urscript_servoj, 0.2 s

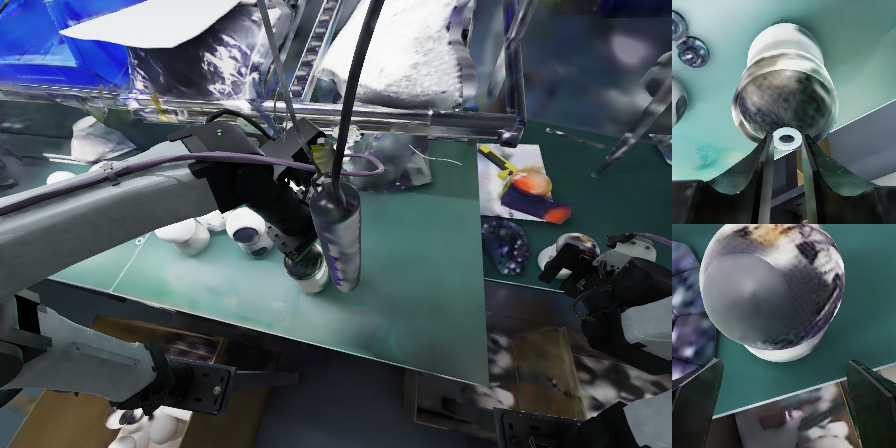R joints -22 121 18 71 0 0, 324 -475 69, 79 -32 -52, -38 -92 -1, 87. L joints -43 100 86 -64 0 0, 244 114 267, 15 -14 -98, -68 -74 0, 19. Camera 60 -24 695, 49 16 -86, 13 -99 -11
servoj([-0.3885, 2.1073, 0.3219, 1.2350, -0.0007, 0.0068]) # right
rq_move(1) # right
servoj([-0.7491, 1.7478, 1.5064, -1.1209, -0.0004, -0.0071]) # left
rq_move(199) # left

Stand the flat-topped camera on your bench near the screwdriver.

servoj([-0.3856, 2.2001, 0.4059, 1.2849, -0.0062, 0.0045]) # right
rq_move(0) # right
servoj([-0.7500, 1.7779, 1.5157, -1.1256, -0.0023, -0.0080]) # left
rq_move(234) # left
